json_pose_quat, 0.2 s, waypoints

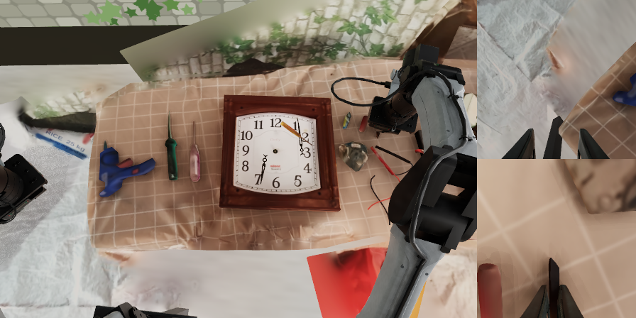R 515 -304 16, 15 -5 -99, -22 -98 2, 9. L 212 414 168, 8 26 -96, 82 -57 -9, 31. Camera 101 16 702, 39 4 -92, 10 -99 0
{"right": {"position": [0.515, -0.304, 0.016], "rotation": [0.017, 0.991, -0.109, 0.080], "gripper": 0.009}, "left": {"position": [0.212, 0.414, 0.168], "rotation": [0.098, -0.880, -0.454, -0.095], "gripper": 0.031}}

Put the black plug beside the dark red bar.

{"right": {"position": [0.517, -0.303, 0.018], "rotation": [0.012, 0.991, -0.106, 0.085], "gripper": 0.000}, "left": {"gripper": 0.032}}
